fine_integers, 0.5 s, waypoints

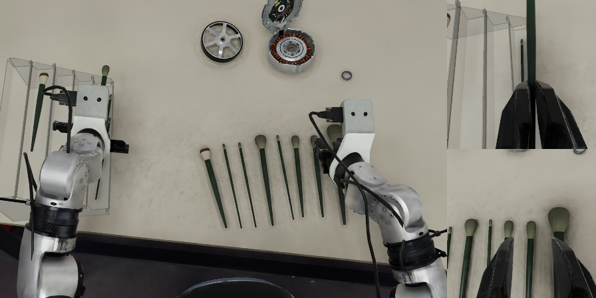R 380 -185 74, 79 10 -60, 1 -99 -16, 35. L 435 207 98, 75 4 -66, -10 -98 -17, 6. Camera 0 4 849, 44 -1 -90, -7 -100 -2
38012,-18469,7384,-26831,969,-13228,3469,43460,20713,9813,-27495,2410,-12309,580

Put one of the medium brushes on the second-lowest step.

37969,-20737,5966,-28406,1103,-13020,3532,44187,23209,8828,-26262,2137,-11070,0
